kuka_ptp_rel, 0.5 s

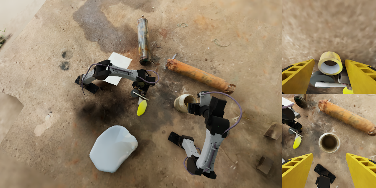R joints 18 66 89 -83 -9 -15, 216 -338 300, 41 30 -86, 58 -82 -1, 76. L joints -62 132 105 -64 0 -68, 205 47 14, 0 3 -100, 11 -99 -3, 71. Camera -76 -133 1139, 20 13 -97, 52 -86 0

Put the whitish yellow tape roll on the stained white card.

R: PTP_REL {A1 17.39, A2 6.01, A3 1.20, A4 2.82, A5 6.76, A6 6.91}
R: GRIP(60.1)
L: PTP_REL {A1 0.00, A2 -0.21, A3 -0.37, A4 0.48, A5 0.17, A6 0.26}
L: GRIP(6.7)
